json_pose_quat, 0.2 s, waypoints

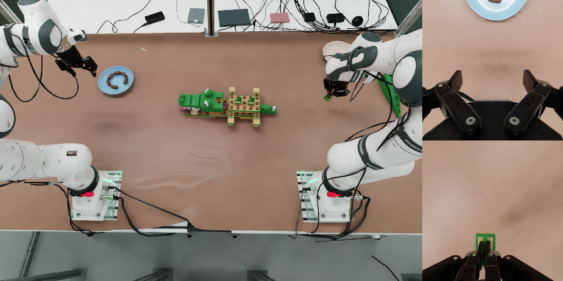R 426 -589 108, 0 0 -100, -72 -69 0, 6. L 431 553 266, 0 0 -100, -2 -100 0, 88. Camera -268 -27 1087, 42 2 -91, 0 -100 -2
{"right": {"position": [0.426, -0.589, 0.108], "rotation": [0.002, 0.919, -0.394, 0.002], "gripper": 0.006}, "left": {"position": [0.431, 0.553, 0.266], "rotation": [0.002, -1.000, 0.009, -0.001], "gripper": 0.088}}

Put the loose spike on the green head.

{"right": {"position": [0.456, -0.543, 0.115], "rotation": [0.002, 0.961, -0.275, 0.002], "gripper": 0.000}, "left": {"gripper": 0.089}}
